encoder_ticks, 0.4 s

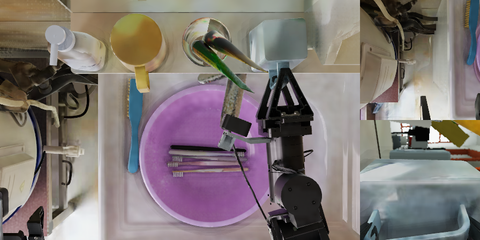R joints 16 90 65 26 12 -89, 494 -145 340, 100 7 1, -1 -2 100, 71. L joints 13 78 99 -84 7 12, 278 294 315, 48 -1 -88, 0 -100 1, 98. Camera 439 0 1137, -1 2 -100, -1 -100 -2
2236,3071,2782,2340,2189,1039,71,2199,2933,3177,1094,2127,2180,98

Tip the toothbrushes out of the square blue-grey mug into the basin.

2235,3071,2780,2340,2189,1039,64,2199,2933,3177,1094,2127,2180,98
